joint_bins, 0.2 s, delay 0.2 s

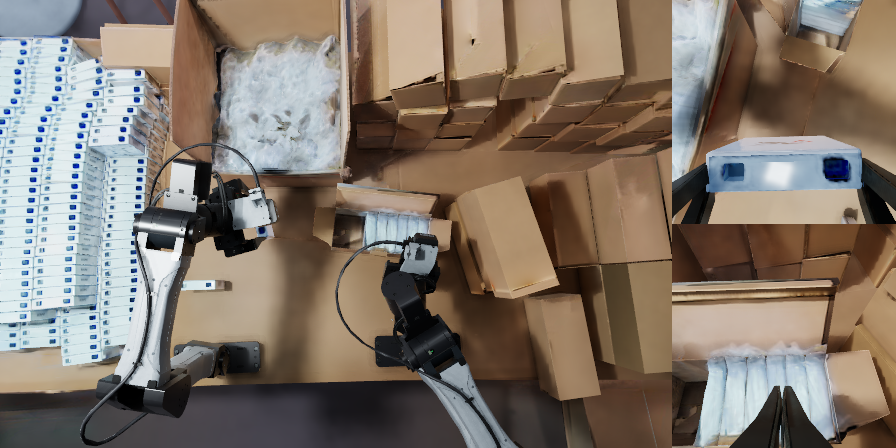R joints 28 37 33 -36 31 24, 238 -205 185, 82 -14 -56, -17 -98 0, 3. L joints -11 88 89 -76 26 65, 297 104 239, 15 -48 -87, -98 -21 -5, 85. Camera 170 -47 1101, 12 -1 -99, -4 -100 0

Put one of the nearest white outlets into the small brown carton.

117 114 119 127 134 126 9 110 138 140 128 127 128 182
